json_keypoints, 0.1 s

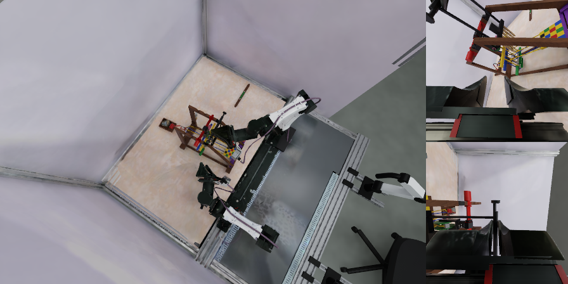R 286 35 394, 72 70 -2, 1 1 100, 11. L 255 169 239, 44 -89 -7, -50 -19 -84, 42. Camera 128 300 1298, 15 -24 -96, -84 -54 1
{"right": {"points": [199.6, -48.4, 396.4, 285.7, 34.9, 379.0, 286.0, 35.3, 409.9]}, "left": {"points": [201.6, 276.2, 246.5, 239.0, 163.0, 212.5, 270.1, 174.5, 264.6]}}

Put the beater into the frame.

{"right": {"points": [208.4, -43.7, 381.1, 294.6, 39.7, 370.8, 294.6, 39.8, 390.8]}, "left": {"points": [201.7, 276.2, 246.5, 239.0, 163.0, 212.4, 270.1, 174.5, 264.8]}}
